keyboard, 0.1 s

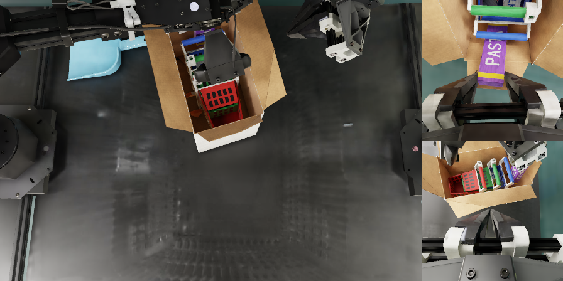R 126 560 329, -71 70 -3, -4 0 100, 0. L -31 598 401, -6 85 53, -95 11 -29, 41. Camera 802, -3 97 24, 100 3 0

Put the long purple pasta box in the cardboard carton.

L> f6 x10
